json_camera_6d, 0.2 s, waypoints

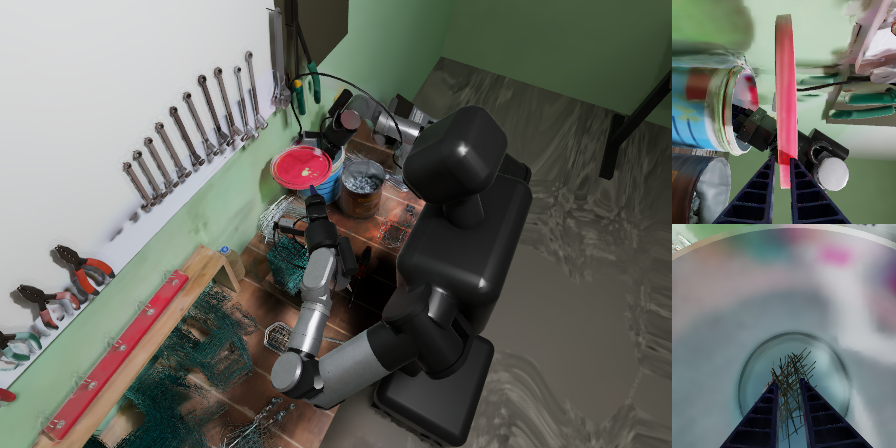R -84 -218 1378, -58 49 66, -11 -84 52, 19. L -72 -102 1091, -25 -75 61, -3 -62 -78, 14. Camera 1211, 0 -53 -85
{"right": {"position": [-0.084, -0.218, 1.378], "rotation": [-0.809, -0.225, -0.542, -0.115, -0.845, 0.522], "gripper": 0.019}, "left": {"position": [-0.072, -0.102, 1.091], "rotation": [-0.969, 0.212, -0.131, -0.031, -0.625, -0.780], "gripper": 0.014}}

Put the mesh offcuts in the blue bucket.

{"right": {"position": [-0.098, -0.205, 1.398], "rotation": [-0.827, -0.210, -0.522, -0.115, -0.845, 0.522], "gripper": 0.004}, "left": {"position": [-0.072, -0.102, 1.091], "rotation": [-0.969, 0.212, -0.131, -0.031, -0.624, -0.780], "gripper": 0.000}}
